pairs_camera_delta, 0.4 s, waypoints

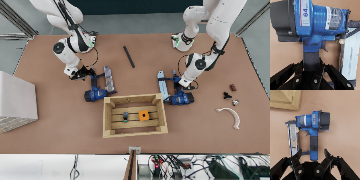R -390 -99 912, 10 40 91, -96 27 -1, 88. L 394 -26 977, -3 38 92, -100 7 -6, 55. Camera 937, -2 -34 -94

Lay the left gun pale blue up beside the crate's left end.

R: position x=+0 y=+0 z=+0 grip=-1 | L: position x=-2 y=-5 z=+8 rotation rx=-0.3 ry=+1.2 rz=+0.8 grip=-40
